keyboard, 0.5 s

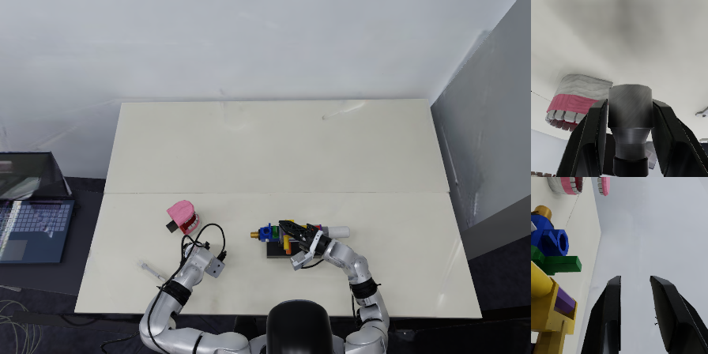R 36 940 332, -87 7 49, -9 -100 0, 22. L -234 1077 303, -32 88 36, -55 14 -82, 30. Camera 1138, -1 89 45, 100 1 0

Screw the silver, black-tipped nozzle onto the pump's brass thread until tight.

R> x1 L> d66 r10 w22 k8 q7 l36 x30
